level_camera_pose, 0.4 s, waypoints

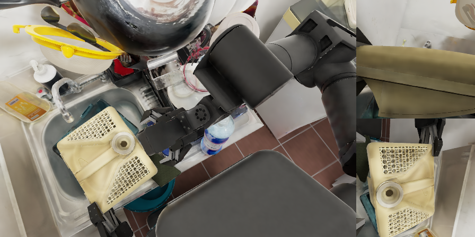R -64 537 116, -63 76 -13, -46 -23 86, 97. L -222 662 -40, -59 -7 81, 16 97 20, 34. Camera 792, 0 95 31, 100 0 0
R484634279437576487454477586097 L444666240441493581516597520034

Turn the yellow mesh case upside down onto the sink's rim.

R484634279437577487454477586097 L443657238453489588526593526000
